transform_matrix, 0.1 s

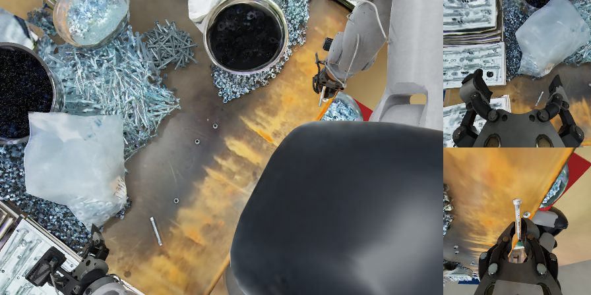R 133 -484 52, 0 0 -100, -97 -26 0, 11. L 462 255 256, 81 -9 -58, -12 -99 -1, 121. Camera 202 30 1071, 11 -18 -98, -86 -51 0
right matrix: 0.259 -0.966 0.004 0.133 -0.966 -0.259 -0.004 -0.484 0.005 -0.003 -1.000 0.052; gripper: 0.011
left matrix: 0.572 -0.123 0.811 0.462 -0.078 -0.992 -0.095 0.255 0.816 -0.009 -0.578 0.256; gripper: 0.121

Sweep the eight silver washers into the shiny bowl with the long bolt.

right matrix: 0.290 -0.957 0.004 0.132 -0.957 -0.290 -0.005 -0.477 0.006 -0.003 -1.000 0.049; gripper: 0.005
